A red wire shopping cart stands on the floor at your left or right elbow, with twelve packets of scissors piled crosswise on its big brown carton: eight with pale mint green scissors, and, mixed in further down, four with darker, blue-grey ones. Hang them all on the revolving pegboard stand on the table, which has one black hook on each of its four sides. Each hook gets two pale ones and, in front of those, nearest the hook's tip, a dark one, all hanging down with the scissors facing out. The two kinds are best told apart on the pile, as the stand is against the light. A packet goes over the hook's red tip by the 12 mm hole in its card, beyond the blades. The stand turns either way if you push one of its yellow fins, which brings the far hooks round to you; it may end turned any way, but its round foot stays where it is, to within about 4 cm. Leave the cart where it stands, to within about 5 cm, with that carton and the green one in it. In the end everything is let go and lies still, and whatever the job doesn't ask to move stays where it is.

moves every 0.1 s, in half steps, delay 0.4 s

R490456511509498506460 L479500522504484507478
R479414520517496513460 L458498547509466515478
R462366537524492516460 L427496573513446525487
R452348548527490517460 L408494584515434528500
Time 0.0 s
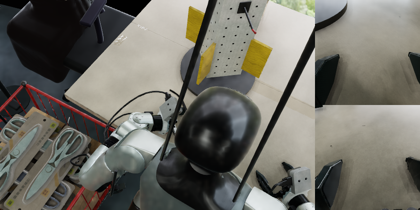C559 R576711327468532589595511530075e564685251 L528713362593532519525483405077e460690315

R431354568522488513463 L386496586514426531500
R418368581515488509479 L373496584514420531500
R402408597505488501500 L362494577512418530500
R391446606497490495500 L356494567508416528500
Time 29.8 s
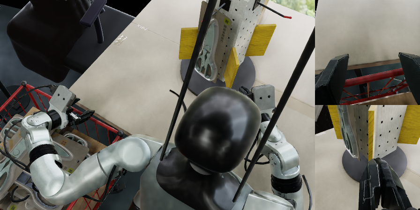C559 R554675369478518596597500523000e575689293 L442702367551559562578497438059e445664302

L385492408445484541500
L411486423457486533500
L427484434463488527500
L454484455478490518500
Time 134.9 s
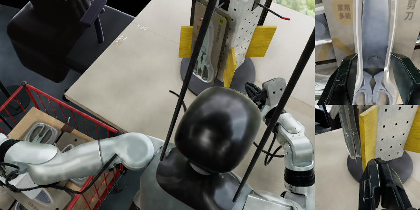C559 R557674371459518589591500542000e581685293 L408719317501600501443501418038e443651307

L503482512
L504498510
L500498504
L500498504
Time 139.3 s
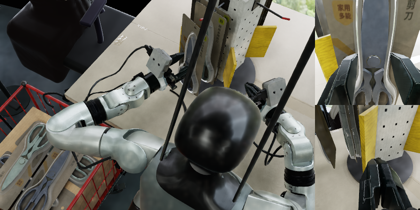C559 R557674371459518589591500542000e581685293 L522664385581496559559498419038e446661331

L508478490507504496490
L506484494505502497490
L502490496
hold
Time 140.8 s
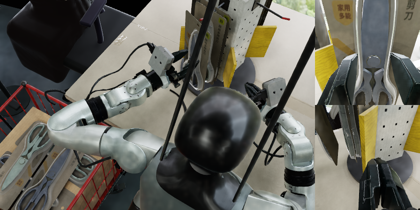C559 R557674371459518589591500542000e581685293 L524660384582491557557500418038e447661333

L503508517
L505506511
L503508512
L504510514
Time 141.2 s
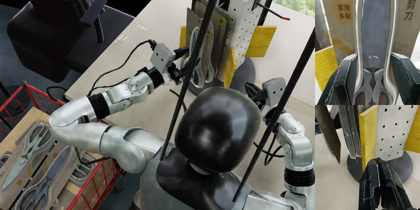C559 R557674371459518589591500542000e581685293 L525660386582492557557500418038e447660335

L504506514
L503510512497494502490
L505510511494488506490
L506510510493484507490
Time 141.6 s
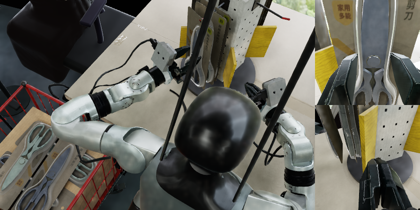C559 R557674371459518589591500542000e581685293 L526660388582491557557499418038e448660337

L508512505494484509490
L506512506493482507490
L504510507492480510490
L504510507492482510490
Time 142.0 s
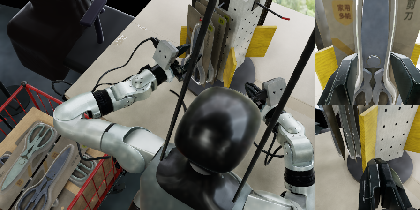C559 R557674371459518589591500542000e581685293 L527661390579494561562499421038e449660339

L504508507494484509490
L502508503494490506490
L501510502495496503490
L498508501
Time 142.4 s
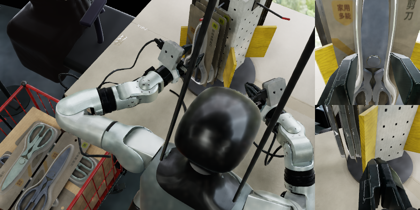C559 R557674371459518589591500542000e581685293 L527662391572500570570500428038e451658341

L499504503
hold
hold
hold
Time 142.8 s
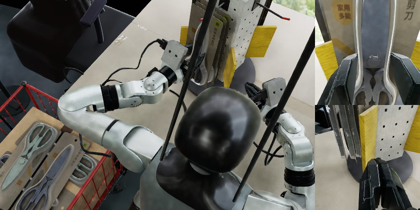C559 R557674371459518589591500542000e581685293 L528663391569503573573498431038e452657343

hold
hold
hold
R512500481 L500500500500500500523
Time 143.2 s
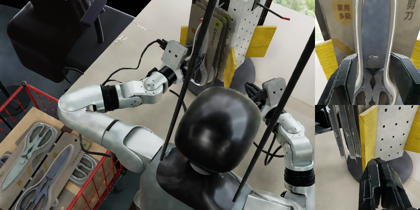C559 R557674371459518589591500542000e581685293 L528663392568503573573498432038e452657343

R525500464 L500500500500500500523
R540498438 L461502479504502500519
R545492428 L420506457509504499500
R550488420 L389496509540512497500
R549486419 L386478574572522498500
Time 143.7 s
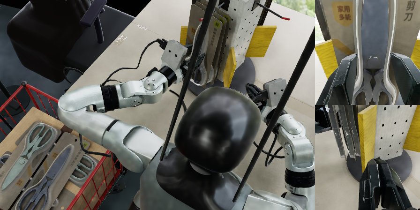C559 R560675367460519589591500541000e582685288 L527664391569504573573498431057e449659338

R546486425 L404506643574522521500
R542484435 L425536665557520540500
R534484449 L451520658525528553460
R529488459 L455514642494534560460
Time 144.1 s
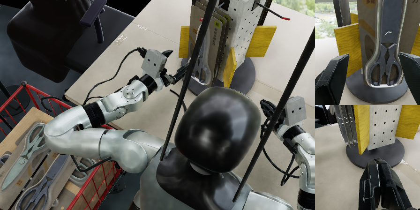C559 R568676355459520589591501541000e583684277 L511663394572488568569506428058e448664333

R519492477 L471542572453532550460
R510496489 L483568522446520535474
R505498497 L493574493456514524488e534464521
R503502498 L496544493484504512500e514490508
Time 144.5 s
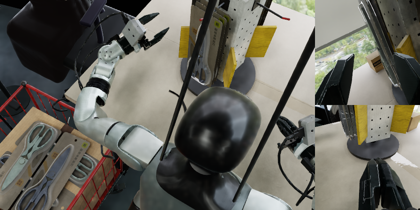C559 R574674345459518589591500542000e582682267 L504656422586484549550543425026e461668349

R503502498 L502510496
R503502498
R503502498
hold
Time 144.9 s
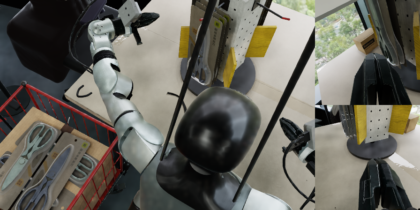C559 R575673344459517589591499542000e582682265 L502665424591508542538532413000e473659361

hold
hold
hold
hold
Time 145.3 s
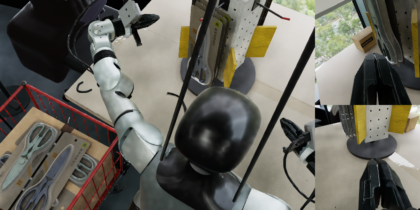C559 R575673344459517589591500542000e582682265 L502665424590508542537532413000e474659361

hold
hold
L512496486484506505500
L522492470469512507500
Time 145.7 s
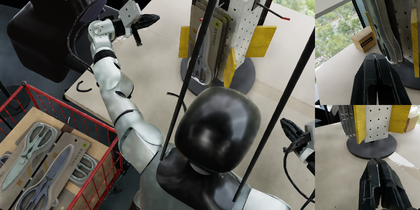C559 R575673344459517589591500542000e582682265 L502665424591508542537532413000e473659361

L526522473451512500500
L527556486441506484500
L529568506454496486500
L542554512472494489500
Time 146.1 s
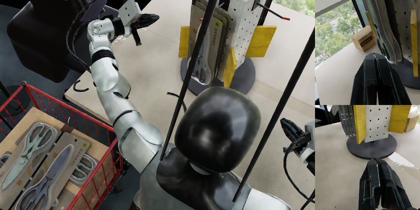C559 R575673344459517589591500542000e582682265 L501665422591515539534528410000e471659360

L559526513488496496500
L568514508495498499500
L559504501
L552500494
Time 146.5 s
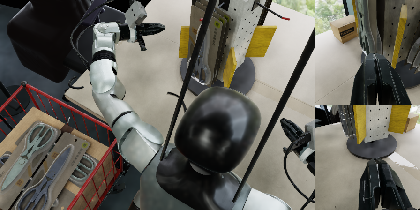C559 R575673344459517589591500542000e582682265 L508673420593518533533501406000e470660359

L528502481499496498500
L507500470499494498500
L499488449501490495500
L506476438505490492500
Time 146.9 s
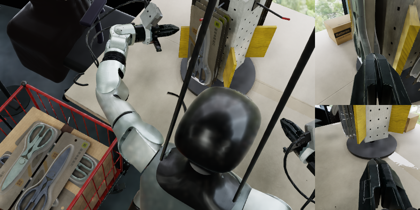C559 R575673344459517589591500542000e582682265 L519676420592519533534499406000e469662358

L522468416506488491500
L538462402507490489500
L556456400509488488500
L569448409512486486500e481468472
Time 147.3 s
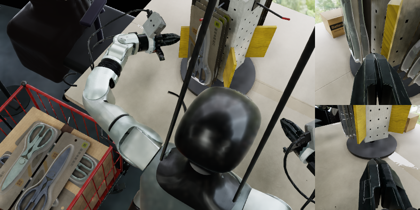C559 R575673344459517589591500542000e582682265 L516680413589524539541497409000e461660352

L585450420512484486500e496504493
L588460430513482490500
L588482444509484499500
L579512452500484504500
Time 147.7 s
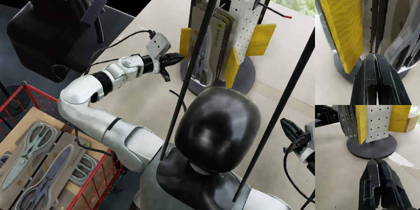C559 R575673344459517589591500542000e582682265 L523680396585524546548496412000e453654345

L558524472498486508500
L540526485500488512500
L496518482501492509500
L464510468503494505500
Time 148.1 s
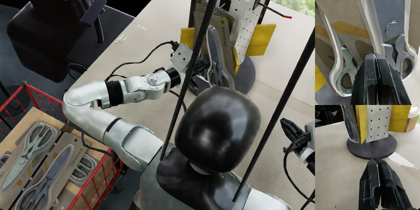C559 R575673344459517589591500542000e582682265 L541672384582515555556495417000e457660348

L436506457501496502500
L436490452502496492500
L425522489490488499500
L422550522479482504500
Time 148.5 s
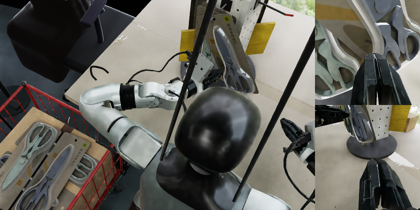C559 R575673344459517589591500542000e582682265 L541678380579523557559498420000e459663349

L418518573493488507500e477468458
L416476608507496507500e469498449
L408406615529498494500
L404374601539498483500
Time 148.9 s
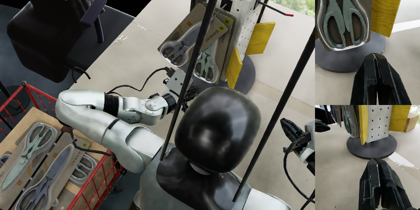C559 R575673344459517589591500542000e582682265 L526688375572536559566493425000e450653340

L401388565535492481500
L409410544531492486500
L439446523522494494500
L464472515513496499500
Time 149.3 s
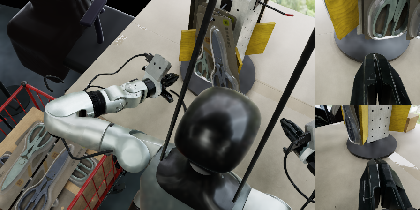C559 R575673344459517589591500542000e582682265 L509679391572528563567493426000e446653331

L480488510507496503500
L482492509505494504500
L484492508505494504500
L484496508505494504500
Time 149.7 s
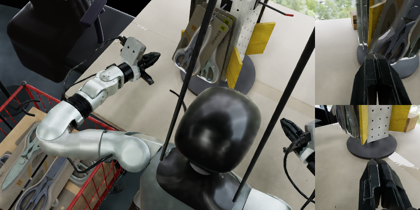C559 R575673344459517589591500542000e582682265 L502671395573518566567495426000e443655325

L488496507504496502500
L491498505
L495498503
hold
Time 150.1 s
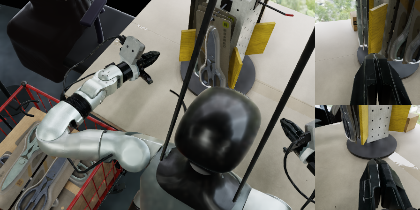C559 R575673344459517589591500542000e582682265 L501670395573518566568497427000e443655325

hold
hold
hold
hold
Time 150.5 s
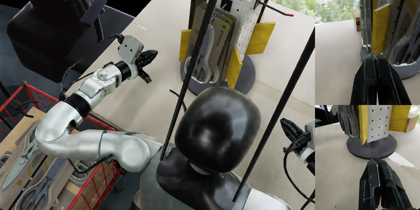C559 R575673344459517589591500542000e582682265 L500670396572518567569498427000e443655324

hold
hold
hold
hold
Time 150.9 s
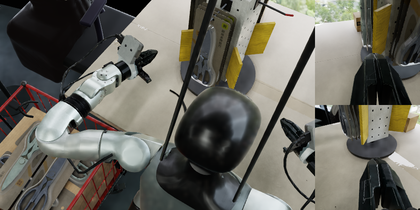C559 R575673344459517589591500542000e582682265 L500670396572517568569498427000e443655324

hold
hold
hold
hold
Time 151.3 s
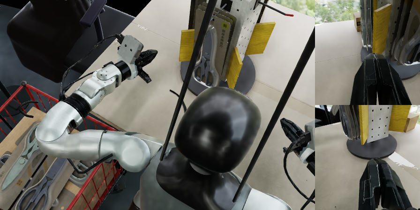C559 R575673344459517589591500542000e582682265 L500670396572517568569498427000e443655324

hold
hold
hold
hold
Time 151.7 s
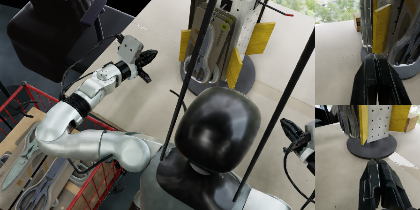C559 R575673344459517589591500542000e582682265 L500670396572517568569498427000e443655324

hold
hold
hold
hold
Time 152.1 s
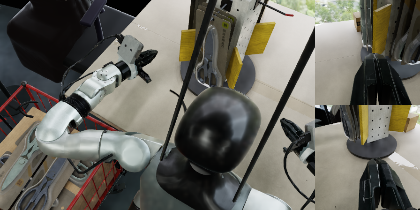C559 R575673344459517589591500542000e582682265 L500670396572517567569498427000e443655324

hold
hold
hold
hold
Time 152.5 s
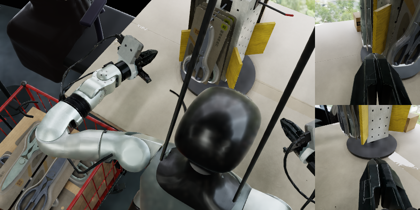C559 R575673344459517589591500542000e582682265 L500670396572517567569498427000e443655324

hold
hold
hold
hold
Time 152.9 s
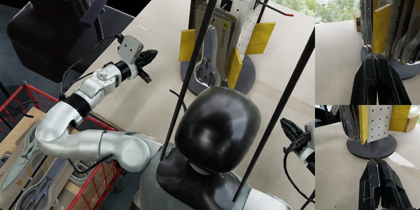C559 R575673344459517589591500542000e582682265 L500670396572517568569498427000e443655324

hold
hold
hold
hold
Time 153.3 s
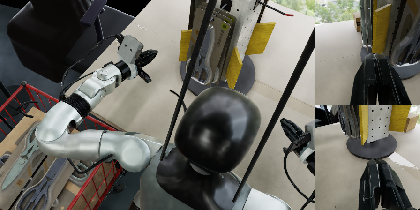C559 R575673344459517589591500542000e582682265 L500670396572517568569498427000e443655324

L475522490495496503540
L451544481488494507540
L420566465483490515540
L409572455481490519529
L395574440476488522516
L391570433473488526506
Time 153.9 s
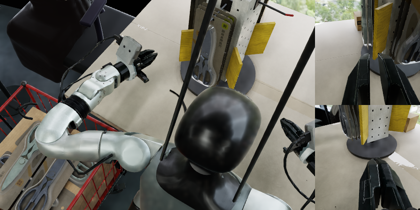C559 R575673344459517589591500542000e582682265 L495674394569521569571496430030e443655321

L388564423470488528500
L387558419468488529500
L388552412467486530500
L386550406465484531500e518472449
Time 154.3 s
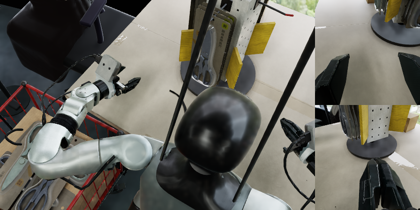C559 R575673344459517589591500542000e582682265 L474688382559541570578495437058e443653307

L391550398462484530500e520474455
L392552392459484529500
L400560386455486530500
L404568381453484526500
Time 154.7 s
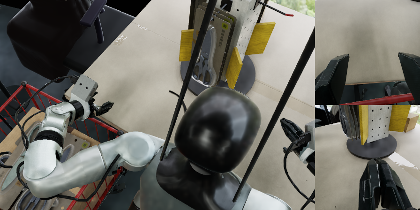C559 R575673344459517589591500542000e582682265 L457696369546561565583497444058e445648299

L418566388455486525500
L426560395457486522500
L443548411465490516500
L453538423471490513500
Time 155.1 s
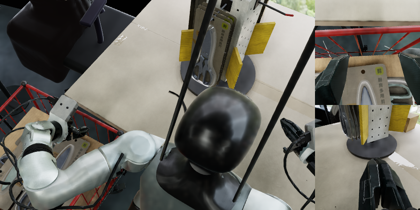C559 R575673344459517589591500542000e582682265 L440706351530581551587499451058e447644293

L473522451482494509500
L485510472489496505500
L492504484494498501500
L493502485
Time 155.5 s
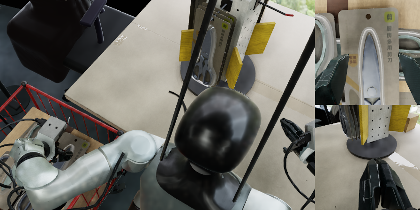C559 R575673344459517589591500542000e582682265 L430714336518592536590499457058e448644293

L494502487
L495502489
L495502491
L496500493
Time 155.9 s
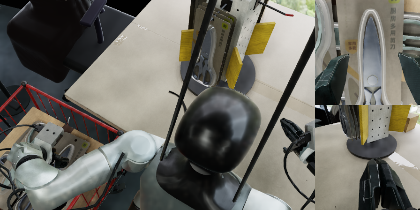C559 R575673344459517589591500542000e582682265 L429715334517593533590499457058e448644293

L497500495
hold
hold
hold
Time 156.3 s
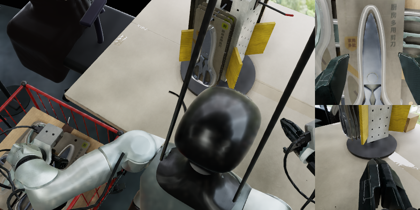C559 R575673344459517589591500542000e582682265 L428716333516593532591499458058e448644293

hold
L501506502500498500500
L499512503
L499512503500496500500
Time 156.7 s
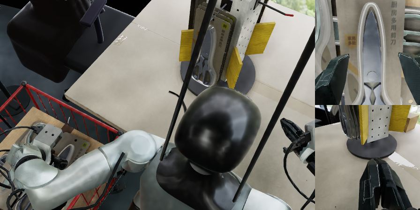C559 R575673344459517589591500542000e582682265 L428716333516594531591498458058e448644293

L499514503
L499514503
L499512503
L499512503
L499514503
L500516504
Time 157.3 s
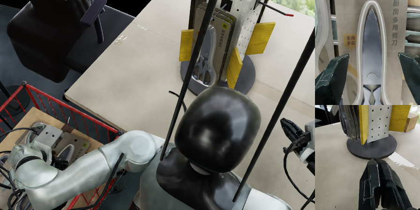C559 R575673344459517589591500542000e582682265 L428718333516594532591498459058e447645293

L499516503
L501514502
L501512502
L501512502
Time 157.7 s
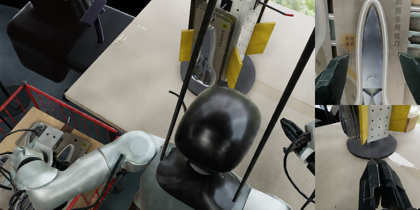C559 R575673344459517589591500542000e582682265 L428720333516594531592498460058e447647293

L500512504
L500500500
hold
hold
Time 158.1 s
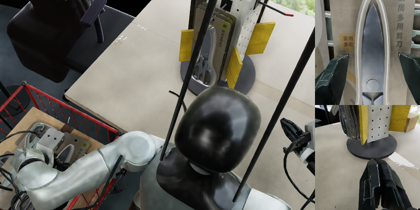C559 R575673344459517589591500542000e582682265 L428722333516594531591498459058e447648294

hold
L500500500500500500460
L500500500500500500460
L503498501499500498460
L503500501500500500464
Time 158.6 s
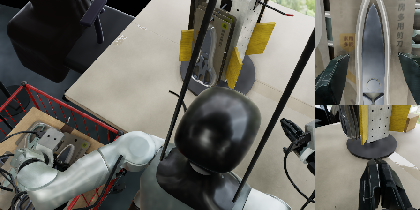C559 R575673344459517589591500542000e582682265 L428722333515594532591499459052e447649294

L501500502500500500464
L500500500500500500464
L500476500
L500452500
